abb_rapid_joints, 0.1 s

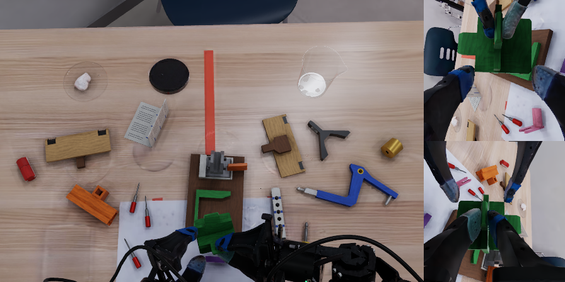R joints 4 43 -50 86 -43 2 36, 195 -11 129, 23 92 -33, 58 14 80, 6. L joints 8 -41 60 98 39 17 12, 201 23 110, 70 -58 -41, -59 -15 -80, 58. Camera 125 2 814, 33 -1 -94, -3 -100 0
T_ROB_R: MoveAbsJ [3.7,43.2,-50.3,86.3,-43.2,1.6,36.3], vmax, fine, tool0;
T_ROB_R: g_MoveTo 5.8;
T_ROB_L: MoveAbsJ [7.8,-41.2,60.3,97.6,39.1,17.1,11.9], vmax, fine, tool0;
T_ROB_L: g_MoveTo 57.9;

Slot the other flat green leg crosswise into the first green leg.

T_ROB_R: g_MoveTo 0.0;
T_ROB_L: MoveAbsJ [7.4,-40.8,60.5,97.2,39.1,16.9,11.7], vmax, fine, tool0;
T_ROB_L: g_MoveTo 47.5;
